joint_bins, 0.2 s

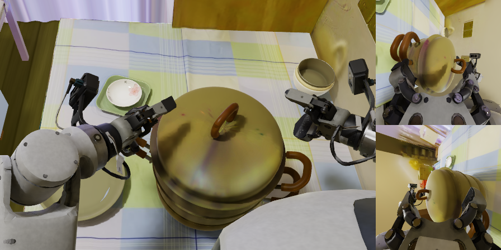R joints -90 -84 91 -133 -26 29 65, 397 -84 293, 64 69 -34, 4 -47 -88, 121. L joints 98 -70 -106 -133 8 26 -64, 373 184 288, 62 -65 -44, 5 -53 85, 118. Camera -4 200 852, 54 -12 -83, -7 -99 10

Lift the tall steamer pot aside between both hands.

123 125 122 131 124 122 121 255 131 125 136 130 133 123 134 255
